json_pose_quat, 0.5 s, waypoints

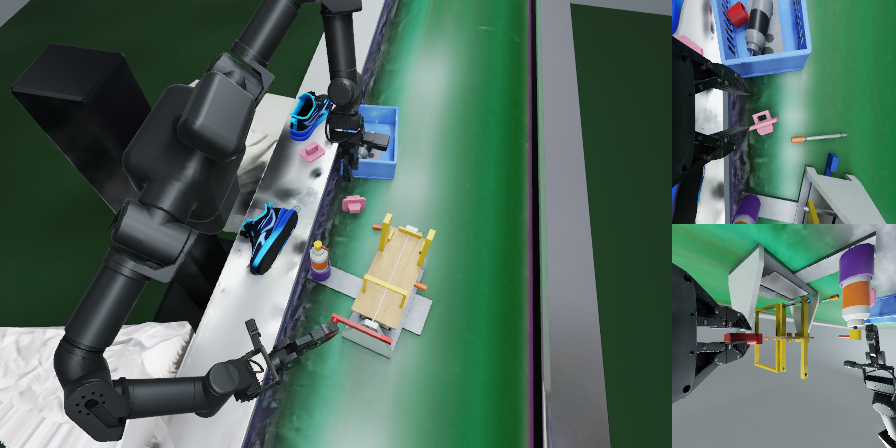R 354 -215 171, 72 69 0, -1 0 100, 20. L 289 316 119, 11 -1 -99, -3 -100 1, 60. Camera 441 -513 1197, -13 50 -86, 97 24 -1
{"right": {"position": [0.354, -0.215, 0.171], "rotation": [0.281, 0.277, 0.650, 0.650], "gripper": 0.020}, "left": {"position": [0.289, 0.316, 0.119], "rotation": [0.004, 0.998, -0.013, 0.055], "gripper": 0.060}}

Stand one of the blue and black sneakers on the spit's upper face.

{"right": {"gripper": 0.000}, "left": {"position": [0.157, 0.440, 0.170], "rotation": [0.023, 0.993, -0.087, -0.078]}}
